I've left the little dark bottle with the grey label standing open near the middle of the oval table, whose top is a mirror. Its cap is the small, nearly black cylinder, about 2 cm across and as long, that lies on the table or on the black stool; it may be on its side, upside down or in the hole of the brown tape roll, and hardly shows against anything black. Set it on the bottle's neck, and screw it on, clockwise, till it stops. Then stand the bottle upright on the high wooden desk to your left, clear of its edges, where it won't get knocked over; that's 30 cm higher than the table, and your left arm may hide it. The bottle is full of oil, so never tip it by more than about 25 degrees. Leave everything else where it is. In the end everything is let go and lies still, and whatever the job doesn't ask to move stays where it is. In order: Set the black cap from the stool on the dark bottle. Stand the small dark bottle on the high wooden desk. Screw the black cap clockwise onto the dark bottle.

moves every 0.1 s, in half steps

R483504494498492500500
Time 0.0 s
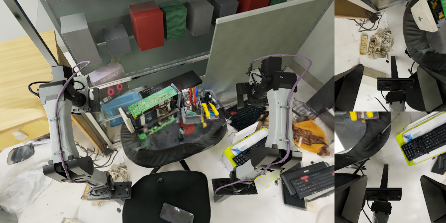C555 R590663365499589546600499504087 L412661359498587548600499506087

R464510487496486499500
R439516480495476497500
R422518472493468496500
R427508469497470495500
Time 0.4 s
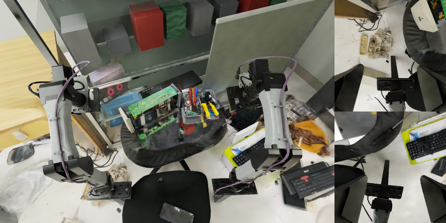C555 R580667364493591541598499518087 L412661359498587548600499506087

R430506467499472494494
R430508465497472493494
R430510465497474493500
R430512467497474495500
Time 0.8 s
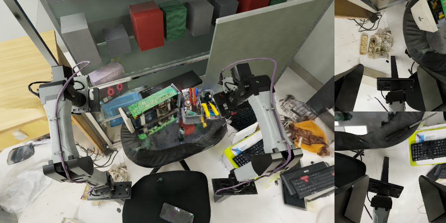C555 R568669360488592536594498535082 L412661359498587548600499506087

R428514465497474495500
R432512468497476495500
R430510467497474495494
R430514467497474495494
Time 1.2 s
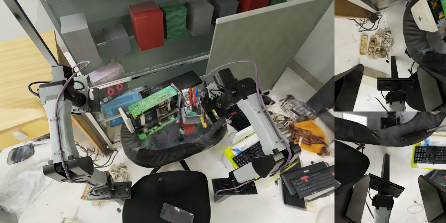C555 R555672355484594531586498551080 L412661359498587548600499506087

R433518470495476495500
R431526470493474494500
R431530472492474492500
R435530472492474492500
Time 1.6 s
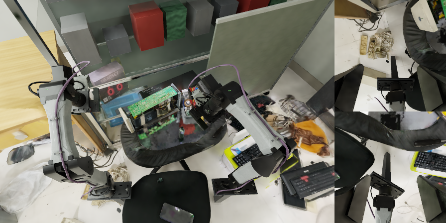C555 R541675349480595524574498568077 L412661359498587548600499506087

R433532470492474490494
R433534468494472490494
R440532468494474490500
R442534466494472490500
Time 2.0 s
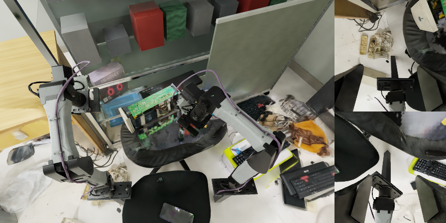C555 R530680344480596517561498579071 L412661359498587548600499506087

R441536464494470490500
R447534465496472491500
R446540461496470489495
R446542459496466489495
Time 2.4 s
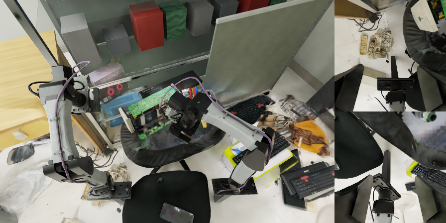C555 R520685338481597512548499588068 L412661359498587548600499506087

R453540462498468489500
R454544460499464487500
R455546457499462487500
R460542460499466487500
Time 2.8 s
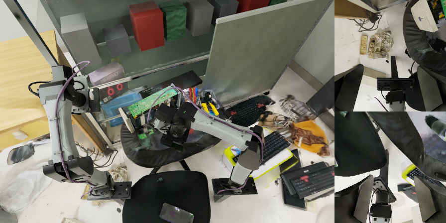C555 R512690332482598508534498594067 L412661359498587548600499506087

R461546456499464487494
R461548456501462486494
R464544459501464488500
R463548455501462486500
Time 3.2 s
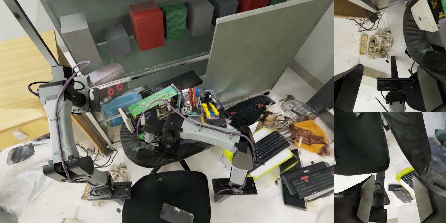C555 R503697324486599504514498599061 L412661359498587548600499506087

R461550454501462486500
R466544459501464486500
R463546456501462486495
R457542457501460488495
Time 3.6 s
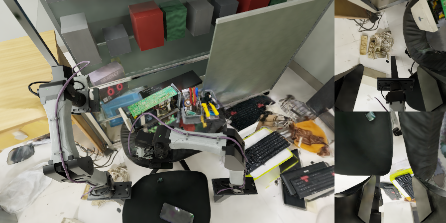C555 R497706316492600501496499600058 L412661359498587548600499506087

R458532461502464492500
R452532458502462492500
R453534456502460492500
R456532461502464492500
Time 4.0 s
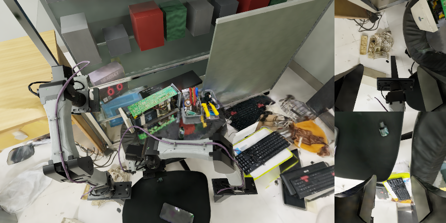C555 R489712309495600499478500598057 L412661359498587548600499506087

R468544468502470492490
R480546479501476494490
R485546486501482494494
R489546487501484494500
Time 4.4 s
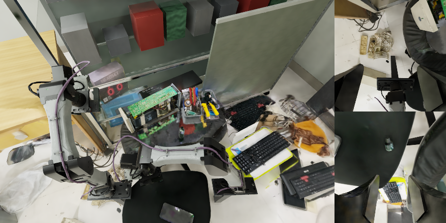C555 R485718305496600499469500595048 L412661359498587548600499506087

R497546487502486492500
R503536488502488492500
R508532494502490492500
R511530496502492492500
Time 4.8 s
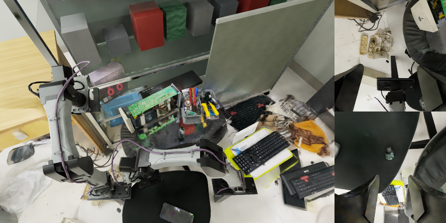C555 R482722304495600499466499594048 L412661359498587548600499506087

R515534497500494490500
R515534495500494490500
R513534497500494490500
R513534497500494490500
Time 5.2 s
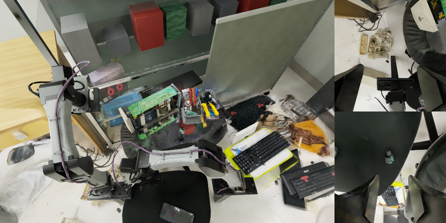C555 R482726304495600499465499594048 L412661359498587548600499506087

R515526495500494490500
R515522495500496490500
R517516496500496490500
R517514496500496490500
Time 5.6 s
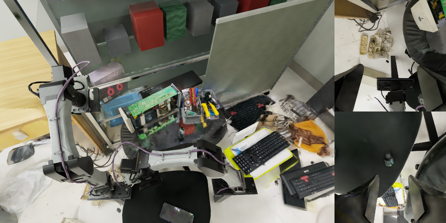C555 R482727304495600499465499594048 L412661359498587548600499506087

R517514496500496490500
R517514496500496490500
R517514496500496490500
R515510495502496492500
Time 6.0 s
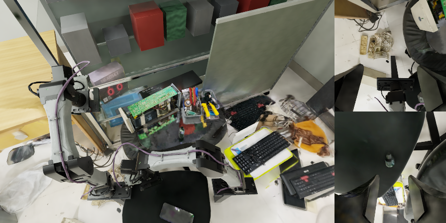C555 R483729304497600499464500593048 L412661359498587548600499506087

R511502496501496494500
R508498500
R506496501
R505496503
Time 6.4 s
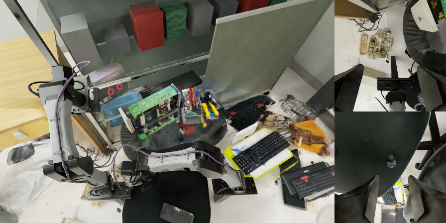C555 R483729303498600499463500593048 L412661359498587548600499506087

R505496503
R505496503
R502498500
hold
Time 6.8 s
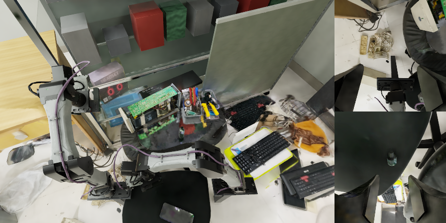C555 R484729303500600499463500593048 L412661359498587548600499506087

hold
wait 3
R498512500500498500495
R499526498500494500495
R501540496500490500494
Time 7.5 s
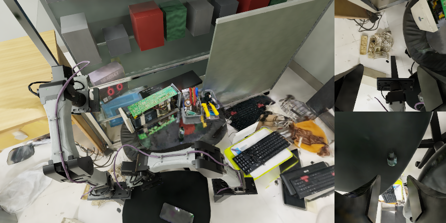C555 R485729304500600499462501593043 L412661359498587548600499506087

R499550496500488502500
R493548494499488504500
R485542494500492508500
R481534495500494510500
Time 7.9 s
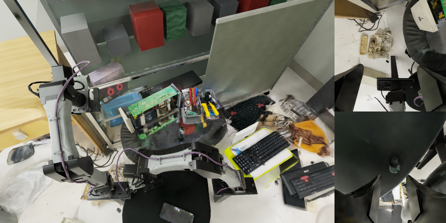C555 R487735303503600499458502591041 L412661359498587548600499506087

R482532496500496508500
R484526496500496508500
R486526497501496506500
R489528495501496506500
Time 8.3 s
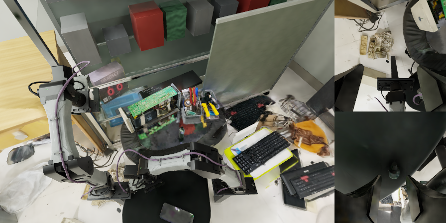C555 R486738303502600499458502591041 L412661359498587548600499506087

R486530497501498506500
R489526495501498506500
R488520497501498506500
R488514497501498506500
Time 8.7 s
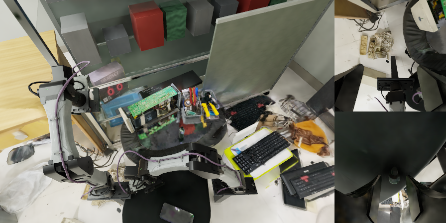C555 R486740303502600499457502590041 L412661359498587548600499506087

R488512497501498506500
R488512497501498506500
R488512497501498506500
R490510498
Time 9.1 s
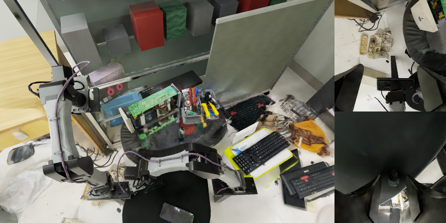C555 R485741303501600499457501590041 L412661359498587548600499506087

R492506498
R496504499
hold
hold
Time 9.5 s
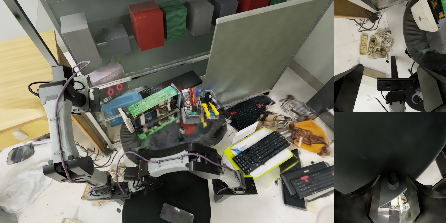C555 R485741303499600500456500590041 L412661359498587548600499506087

hold
hold
R502500500498500500491
R502500500498500500491
R502500499498500500482
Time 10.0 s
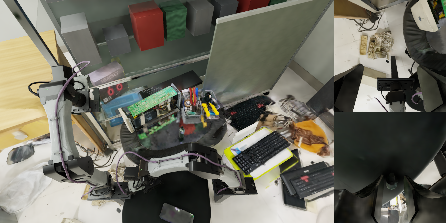C555 R484741303499600501456499590032 L412661359498587548600499506087

R503500497498502500482
R503500497498502500483
R503500497496502499487
R503500497496502499488
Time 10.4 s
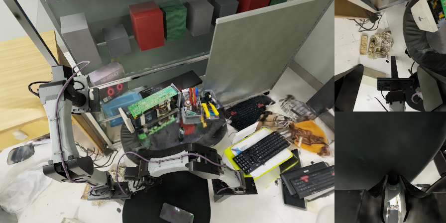C555 R484741303499600501456499590017 L412661359498587548600499506087

R503498497496502499493
R503500497498502500493
R503486497495500505493
R503474497491500512490
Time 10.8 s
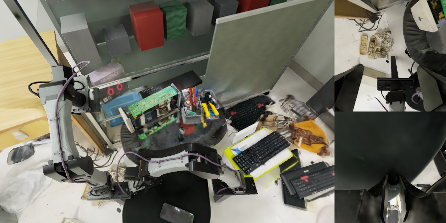C555 R485741303498600501456498590017 L412661359498587548600499506087

R505450497484498523490
R504424493480496534490
R494406501477496548490
R475392511480498561490
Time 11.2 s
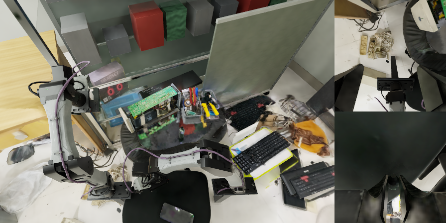C555 R491736301490599490456504590017 L412661359498587548600499506087

R472402516480500567490
R475418519481500565490
R480434522481500565490
R478436524482502568490
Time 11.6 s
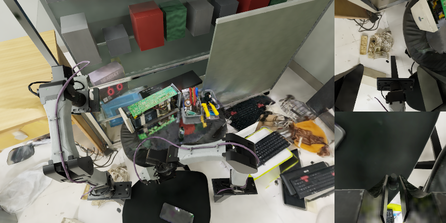C555 R495728304468592480458505591017 L412661359498587548600499506087

R476432525484502570490 L519510496506502499500
R471426526485502573490 L539518493511504498500
R465426525490500570490 L560526487519506498500
R466428523491498566490 L573518488529508499500
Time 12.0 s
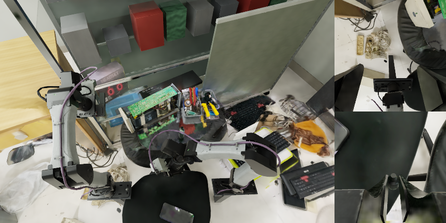C555 R499725306449582474462506592017 L417666357501588548600497502087

R466430521494498562490 L574514492533506498500
R470430522495498558490 L574514501536504496500
R472428524497500557490 L572518507536502496500
R474426525497500557490 L572520507536500496500
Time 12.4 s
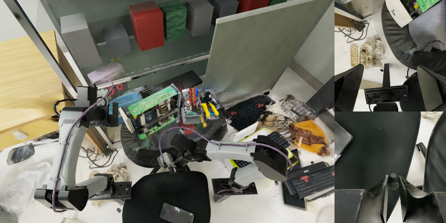C555 R500722308433567469464507593017 L432673352507581559600497492087

R471432520501498549490 L549506511530496495500
R475432521501498549490 L548502513532494495495
R477430521499500549490 L555506513532496493495
R484430525498502551490 L571518504532500493500
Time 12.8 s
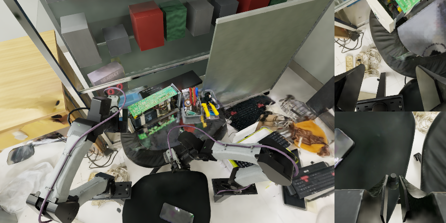C555 R502719310424556467465506593017 L443679351511574566599497487083

R480432522500502545490 L550504507528496492500
R480430522501502548490 L549500511531492491500
R486428524499502547490 L555504513533494491500
R494428527498504551490 L569514504535498492500
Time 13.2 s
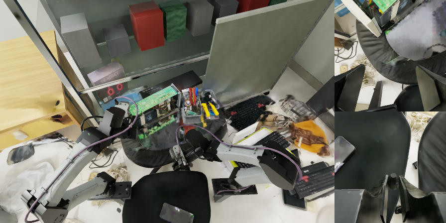C555 R503717312416544467467507594017 L453684348515567572598498481083

R488428524502502544490 L550502507531494491500
R495428532504504544490 L549498511531492489500
R505424542506508545490 L555498513534492487500
R519426552506514546490 L571508504536496488500
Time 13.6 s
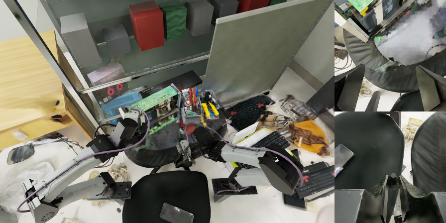C555 R505714315410532470471508595017 L461688347518560578598499478083

R512430538507508541490 L552500508530494486500
R517430543510510537490 L553496512530492484495
R526430555513514534490 L559500512532494485495
R541434569513520532490 L575514503532498487500
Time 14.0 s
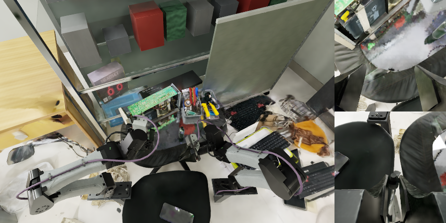C555 R512710323404519481482508598017 L473694345524549584596500473079

R529440552514514526490 L556504505526496487500
R530444548515512524490 L557498509528494486500
R537446554516514520490 L564494507531496483500
R549448571516520520490 L578510500532500485500
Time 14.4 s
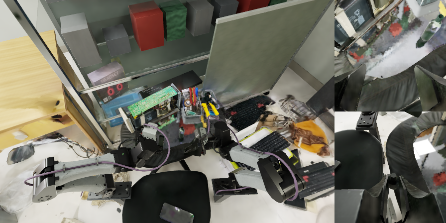C555 R518707332401512492493508599017 L483699343527540587595502469079

R535452553517514516490 L557504503526498486500
R524452555517510514490 L557498509526496484495
R520454566513510513490 L565494511529494482495
R523452587513516513490 L576510507530496486500
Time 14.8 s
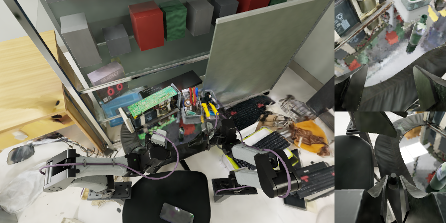C555 R524706340400508500501510599017 L493705343530531590595503468074

R515446577518512512490 L556506505525496489500
R503434577526508512490 L551496512524492485500
R497434575526504510490 L547488517523488483500
R494438579524504510490 L548498515520488486500
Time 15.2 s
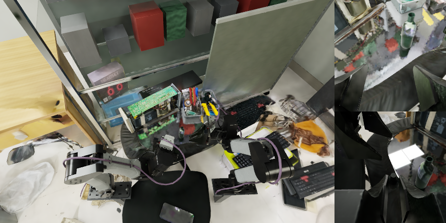C555 R525704349400505504505510599017 L501711344529523593595505469074

R497442573522506509490 L546494513517490488500
R498446561522506509490 L544478512516492483500
R499448549521504507490 L539470511514492483500
R499448547521504507490 L531474509511494486500
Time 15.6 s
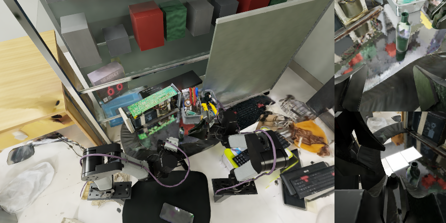C555 R524702354400503506506510599017 L505713345527517595596504472074

R500450545521504505490 L529478509509494490500
R500456545519504505490 L527484506508494492500
R500456543519506505490 L527488506508494494500
R500458543518506504490 L525492506508494494500
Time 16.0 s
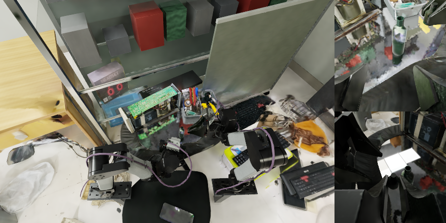C555 R523701357400502506506509599017 L508713346526515595596503473074

R500458543517506506490 L523492505508494494500
R501458541519506505490 L520488503507496496500
R502460537519506505490 L516484502505496495500
R503458531519506505490 L512482501505496495500
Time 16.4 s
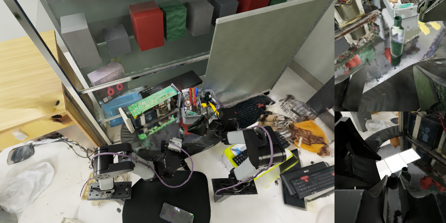C555 R523701358400502506506509599017 L510714347525513596597502474074

R503460531519506505490 L512484501505496495500
R503460531519506505490 L510486500
R503462530518506504490 L510488500
R502468525516504504490 L508490500
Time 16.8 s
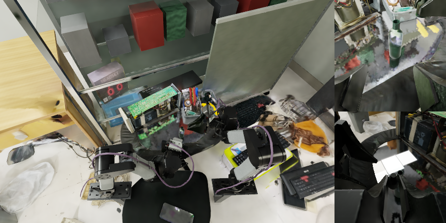C555 R523698361400500507507504600017 L511713347524511596597501475074

R501480515510504502490 L504494501
R500488508506502501490
R501496504
R499498504
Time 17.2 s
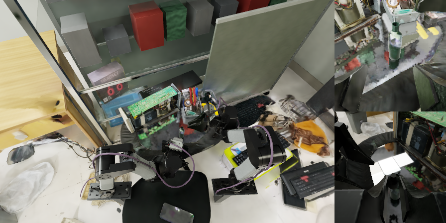C555 R523696362400499507507501600017 L511712347524510597597501476074

hold
hold
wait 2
L507510512502502500493
L513518526504502499493
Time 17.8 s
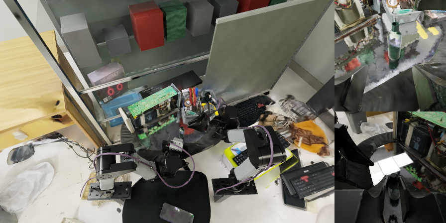C555 R523695362400499507507500600017 L511713347524510597597502476070

L521530544509502498490
L526530557512502494494
R502508500 L528522564512502493491
R504512501 L527510560511506490494
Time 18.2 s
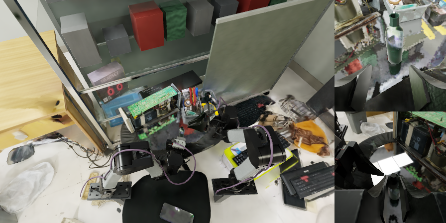C555 R523696362400499507507501600017 L514721355521506598598504479059

R504512499 L523496542509508490500
R506512499 L519494535506508491495
R507512497 L517498531503508495495
R507514496 L515502532503506497500
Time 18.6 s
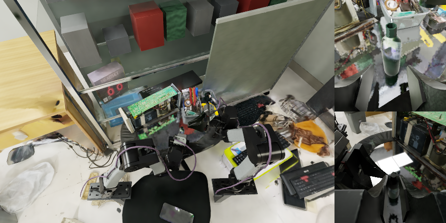C555 R524697363400499508508501600017 L516721360522503598598501478053

R506514493 L512506529
R504512493 L509508525
R504510491 L509508523500506500500
R504510491 L509506523500506500500
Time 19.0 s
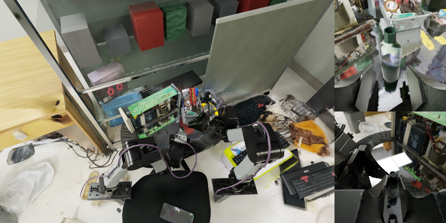C555 R524697363400499508508500600017 L517722363522502598598501478053

R504510491 L509506525500506500500
R504510491 L505508522
R502510490 L505508515500506502500
R503510488 L504506509
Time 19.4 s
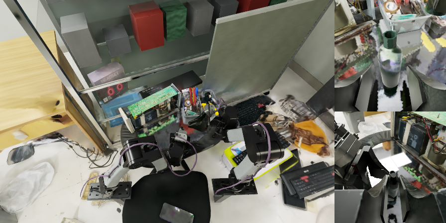C555 R524698363400499509509500600017 L518723365522502598598501478053

R500508490 L504504507
R499504494 L503504507
R499502496 L503504507500506500491
L501504506500504500491
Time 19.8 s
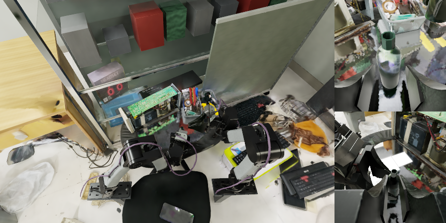C555 R524698363400499509509501600017 L518723366524502597597501476047

L499502504500502500482
L500500500500502500482
L500500500500500500482
L498500500500500500482
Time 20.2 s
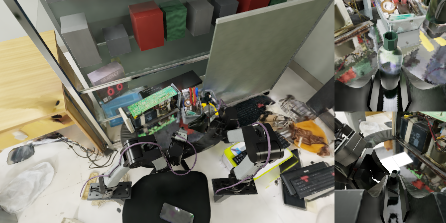C555 R524698362400499508508501600017 L519723366525502597597501475029

L498500500500500500482
L498500500500500500491
L498500500500500500491
L498500500500500500491
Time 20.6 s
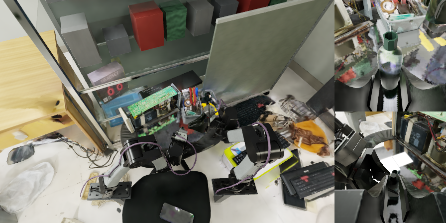C555 R524699362400499508508501600017 L519723366525502597597501475029

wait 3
R489500502
R479500503
R472498508
R465496508
R472492516
